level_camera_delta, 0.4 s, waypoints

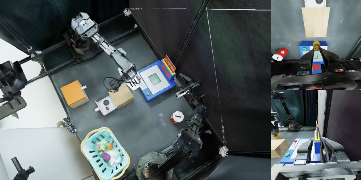R 250 991 392, -49 0 87, 87 0 49, 29. L -20 1010 357, 1 100 0, -56 0 83, 18. Camera 1193, 0 95 30, 100 0 0

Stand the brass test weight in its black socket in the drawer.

R500501500500500500501 L373498439500502500493
